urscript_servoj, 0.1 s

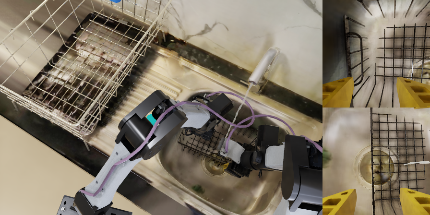R joints 3 110 36 0 -27 -73, 291 -138 -61, 22 47 -86, 97 -20 13, 47. L joints -37 132 81 -27 -14 -23, 381 -9 -62, 32 7 -95, -20 -97 -14, 47. Camera -85 10 922, 46 11 -88, 23 -97 0
servoj([0.0592, 1.9203, 0.6311, -0.0074, -0.4676, -1.2752]) # right
rq_move(129) # right
servoj([-0.6508, 2.3065, 1.4194, -0.4667, -0.2508, -0.4038]) # left
rq_move(129) # left

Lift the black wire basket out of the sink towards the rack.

servoj([0.0594, 1.9217, 0.6324, -0.0216, -0.4674, -1.2756]) # right
rq_move(132) # right
servoj([-0.6517, 2.3046, 1.4217, -0.4714, -0.2535, -0.3964]) # left
rq_move(131) # left
